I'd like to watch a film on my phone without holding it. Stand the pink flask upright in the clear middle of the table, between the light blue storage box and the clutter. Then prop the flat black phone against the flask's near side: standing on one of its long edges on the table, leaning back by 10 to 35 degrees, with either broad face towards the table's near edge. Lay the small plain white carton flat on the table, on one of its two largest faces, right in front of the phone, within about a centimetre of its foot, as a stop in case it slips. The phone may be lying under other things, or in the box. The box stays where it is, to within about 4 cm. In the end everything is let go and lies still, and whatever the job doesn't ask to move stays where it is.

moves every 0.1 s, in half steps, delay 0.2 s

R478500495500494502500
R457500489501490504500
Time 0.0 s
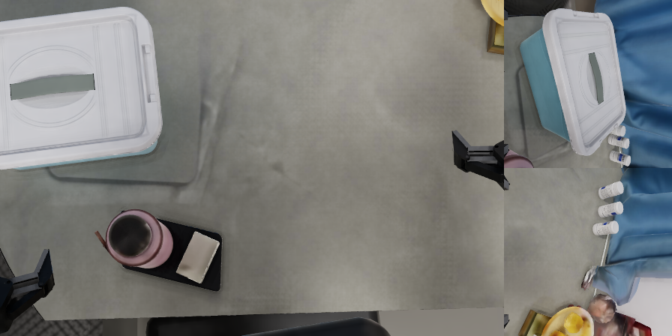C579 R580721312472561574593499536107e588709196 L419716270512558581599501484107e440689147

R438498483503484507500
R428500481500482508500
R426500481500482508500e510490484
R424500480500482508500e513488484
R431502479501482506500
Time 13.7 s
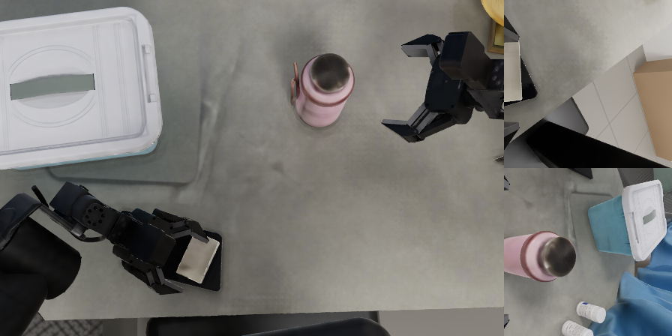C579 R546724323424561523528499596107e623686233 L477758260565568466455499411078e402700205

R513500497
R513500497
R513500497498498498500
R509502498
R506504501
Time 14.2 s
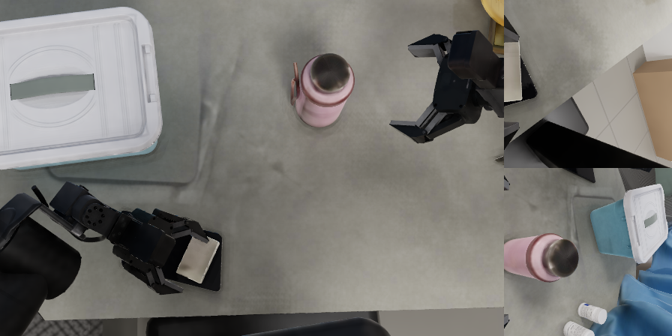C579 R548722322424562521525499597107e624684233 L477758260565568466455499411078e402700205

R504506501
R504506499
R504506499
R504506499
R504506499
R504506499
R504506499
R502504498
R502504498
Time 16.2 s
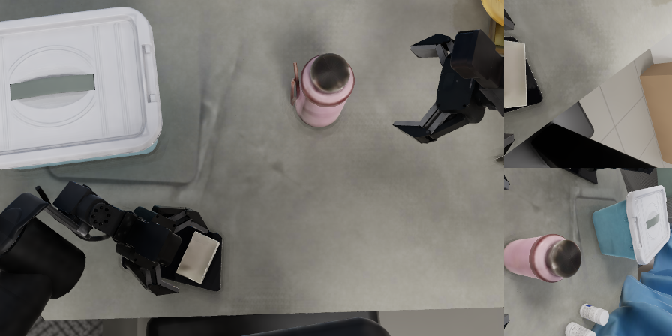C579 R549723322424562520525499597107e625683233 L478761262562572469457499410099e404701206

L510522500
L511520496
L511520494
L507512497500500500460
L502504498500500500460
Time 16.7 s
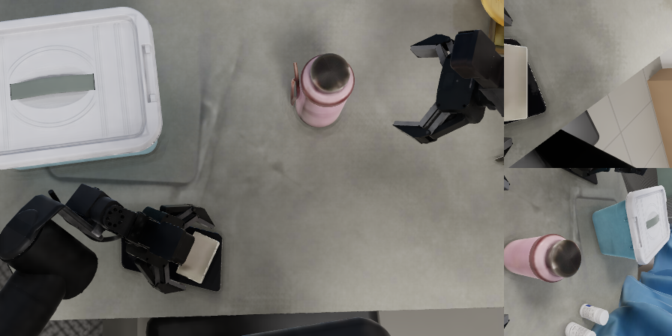C579 R549723322424562520525499597107e625683233 L480767263562573471459499409100e406703206

L500502500500500500460
L500500500500500500460
L500500500500500500460
L500500500500500500460
L505484505
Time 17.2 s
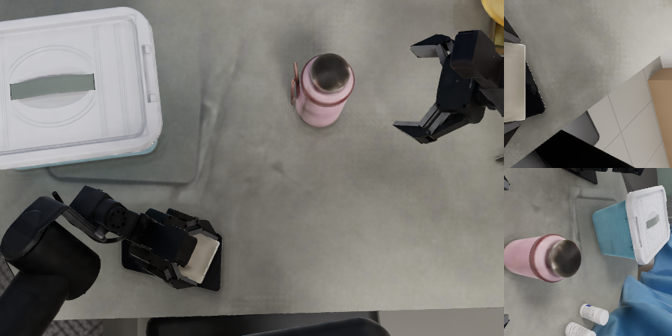C579 R549723322424562520525499597107e625683233 L480768262561573471459499409073e407703206

L511466508
L514454511
L512454511
L507472508
L501490504
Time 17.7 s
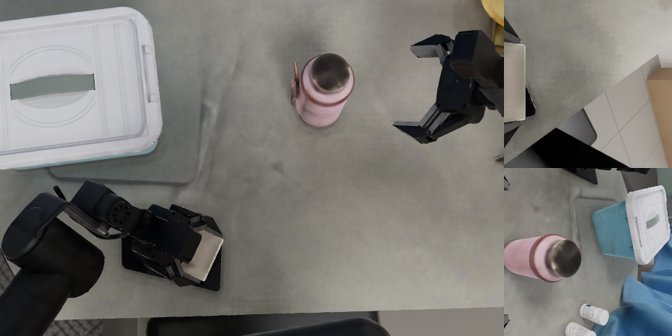C579 R549723322424562520525499597107e625683233 L482761264561573471459498409073e407703207

hold
hold
L518496510500494500490
L537494518500488500490
L558490524502486498490
L564492528500484498490
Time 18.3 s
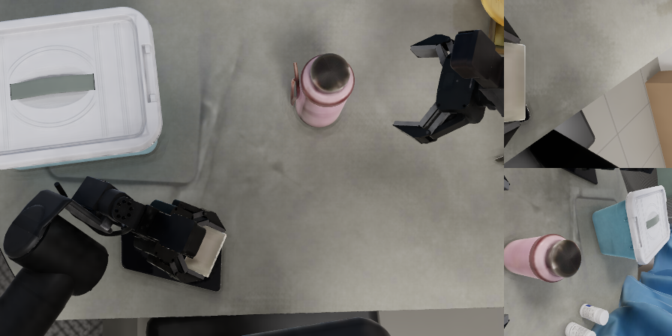C579 R549723322424562520525499597107e625683233 L485759265562574473461498408073e408704207

L567492530500484498490
L567494532500484498490
L567494532500484498490
L564496534500484500490
L562498537500484500490
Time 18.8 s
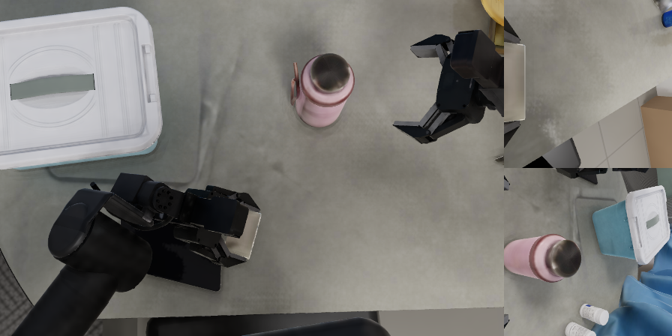C579 R549723322424562520525499597107e625683233 L500758273566573482475499403073e419710210

L561500539502484498490
L559504541502482498490
L559506541500482500490
L557506542498484500490
L556506544500484500490
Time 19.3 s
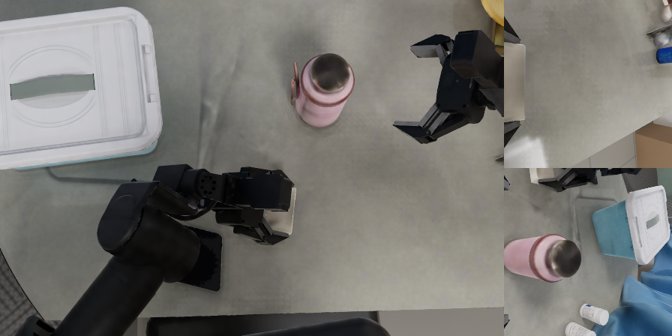C579 R549723322424562520525499597107e625683233 L515758283568573493490499400073e432715215

L552510546500484500490
L554512546500484500490e535496540
L548522545500486500490e527494545
L545528540500490500490
L533532527500494500490
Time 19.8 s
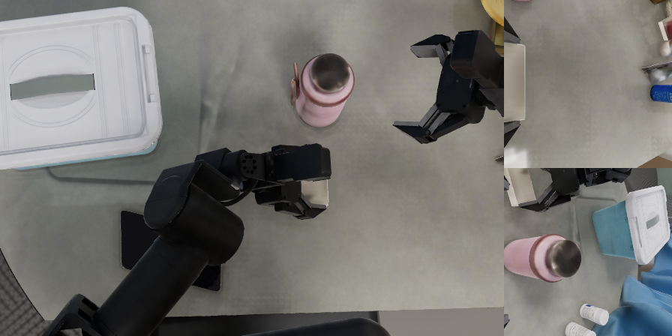C579 R549723322424562520525499597107e625683233 L529761295568573503505499400073e443716222

L525530519
L510528510e492492527
L505522503e481490525
L496516501502500502519
L496508499500500502519
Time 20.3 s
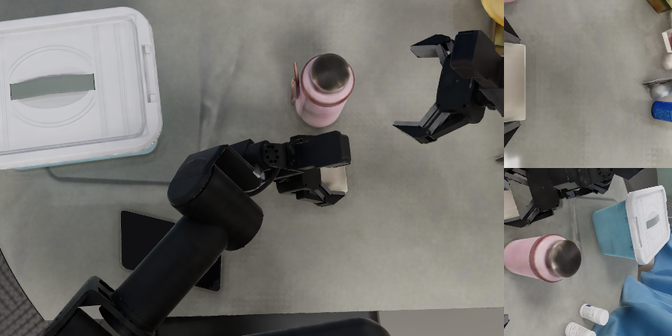C579 R549723322424562520525499597107e625683233 L536768300569573505509499400073e448715229

L498502500500500500517
L498500502500500500506
hold
hold
hold
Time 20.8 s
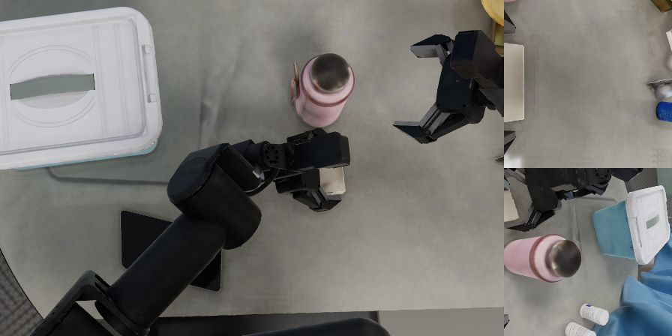C579 R549723322424562520525499597107e625683233 L535769300568573505509499400091e446714230

hold
L477478493
L455452489500500502500
L467464493
L490486498e483496503
Le493498505
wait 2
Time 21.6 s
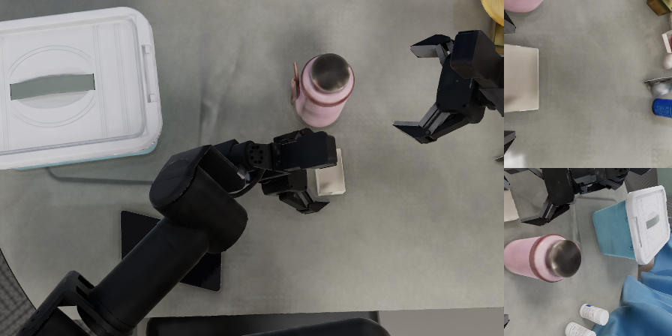C579 R549723322424562520525499597107e625683233 L530763298567574505508499400091e441714229

hold
L475496491501502506515
L449490479501506515515
L436494472502508519511
L439498471504510519500
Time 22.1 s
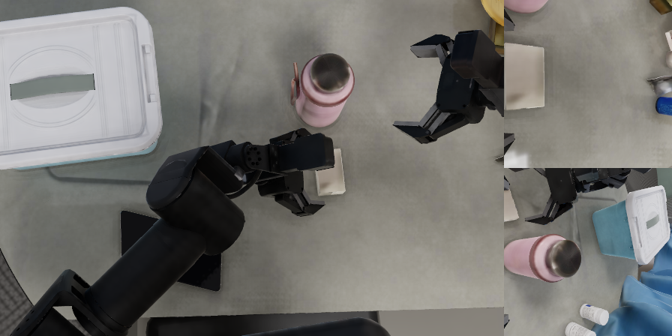C579 R549723322424562520525499597107e625683233 L524762296564577504507499400102e437713229

L437504468502510521500
L437504470502508521500
L439502471502508521500
L437502468502510521500
L437504468502510521500
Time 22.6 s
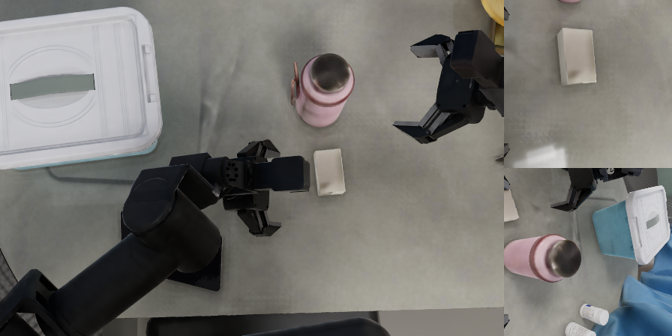C579 R549723322424562520525499597107e625683233 L510763290550586501500502400106e426710228

L437504468502510521500
L439504469502510521500
L437504470502510521500
L437504468502510521500
L437504468502508521500
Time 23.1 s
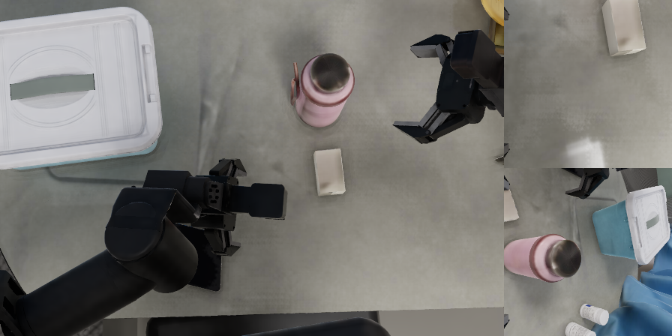C579 R549723322424562520525499597107e625683233 L494764282533594499491502400106e415705227

L437504468502508521500
L437504468502510521500
L437502468502510521500
L439502469500508518500
L463502480500506512500
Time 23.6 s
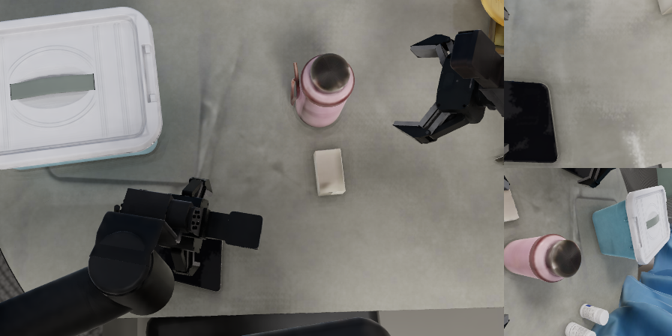C579 R549723322424562520525499597107e625683233 L477765274515599499483502402106e406699225

L469508483500504510500
L467510483502504511500
L465512482500504510500
L477508485498504508500
L488512491
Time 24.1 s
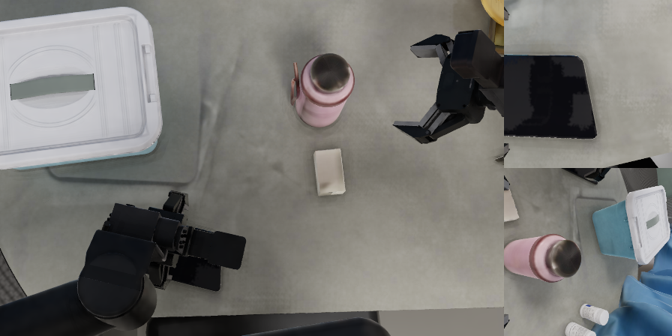C579 R549723322424562520525499597107e625683233 L466767269503600499478500402106e400695223

L495518495
L495518497
L497516495500502502500
L496512497
L498512498
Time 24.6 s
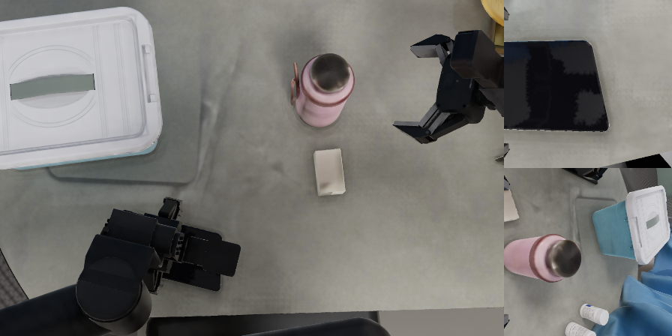C579 R549723322424562520525499597107e625683233 L464770268501600499477499403106e400695222

L500510498
L501512496
L501510496
L502506498
L502502498
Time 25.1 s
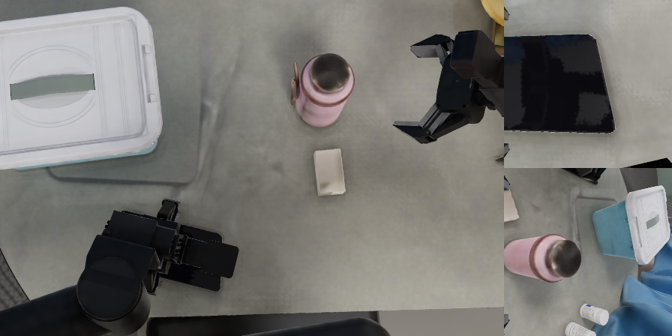C579 R549723322424562520525499597107e625683233 L463772268500600499476499403106e400695222

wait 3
L504508499
L504516499
L504522499500498502500
L502522498
L502514498
